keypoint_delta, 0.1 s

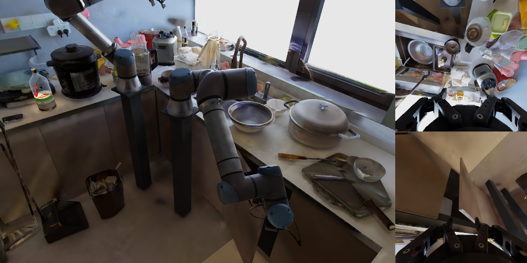R 318 893 732, 15 64 75, -98 0 20, 63. L -240 372 1846, 31 87 38, -78 0 63, 88. Camera 897, 1 60 80, 100 -2 0

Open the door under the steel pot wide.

R500516504496499502505499500
